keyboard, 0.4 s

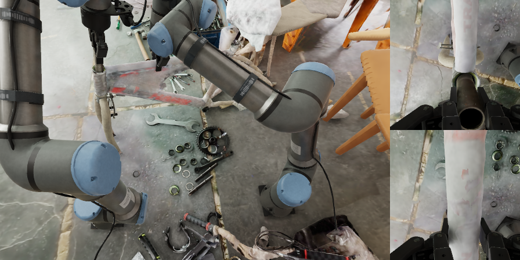R -147 637 623, -24 96 -12, 45 0 -89, 35. L -310 521 544, -29 95 -15, 44 0 -90, 26. Camera 1078, 0 88 47, 100 0 0

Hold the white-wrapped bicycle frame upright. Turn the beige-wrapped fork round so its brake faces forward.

R> d8 r14 w4 j1 x35 L> d7 r15 w3 k1 e3 x26
